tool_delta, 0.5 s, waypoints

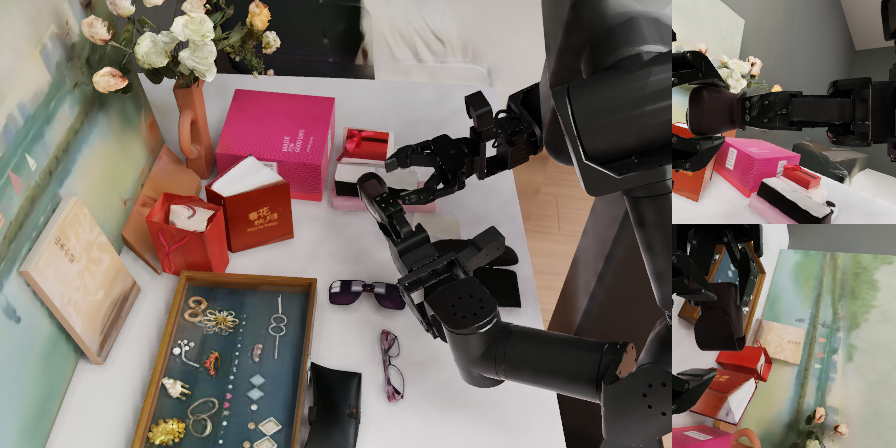R 101 812 876, -94 19 -28, -30 -9 95, 68. L 78 824 822, -43 -6 90, 16 98 14, 49. Camera 1035, 0 72 69, 100 0 0

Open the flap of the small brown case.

R498492518499504500501 L500500499501498504457
